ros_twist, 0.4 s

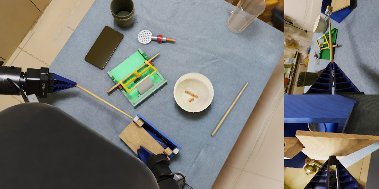R 130 -75 60, 38 60 -70, -89 3 -46, 16. L 195 229 81, 46 -82 -34, -58 2 -82, 7. Camera 167 -56 904, 14 9 -99, 52 -85 0

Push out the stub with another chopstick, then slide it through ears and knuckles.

right_twist: {linear: {x: 0.000, y: 0.002, z: 0.001}, angular: {x: 0.00, y: 0.00, z: 0.00}}
right_gripper: {position: 0.000}
left_twist: {linear: {x: 0.001, y: 0.031, z: -0.003}, angular: {x: 0.03, y: 0.00, z: 0.02}}
left_gripper: {position: 0.000}
